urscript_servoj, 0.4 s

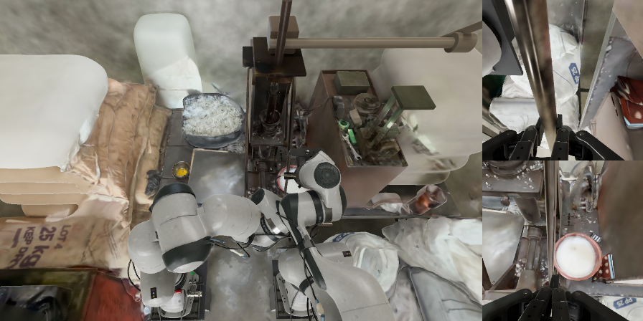R joints 9 -73 0 -166 -5 122 10, 319 -241 388, 49 -1 -87, -1 -100 0, 1. L joints -79 10 6 -133 -99 165 -70, 190 -308 166, -6 -66 -75, 100 -3 -5, 21. Camera -171 -8 1266, 54 -1 -84, -1 -100 0
servoj([0.1484, -1.2821, -0.0085, -2.9054, -0.0930, 2.1295, 0.1673]) # right
rq_move(253) # right
servoj([-1.3823, 0.1754, 0.1086, -2.3186, -1.7307, 2.8713, -1.2185]) # left
rq_move(195) # left

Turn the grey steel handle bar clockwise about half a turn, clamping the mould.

rq_move(254) # right
servoj([-1.4165, 0.2444, 0.0998, -2.3030, -1.5082, 2.9482, -1.4691]) # left
rq_move(254) # left
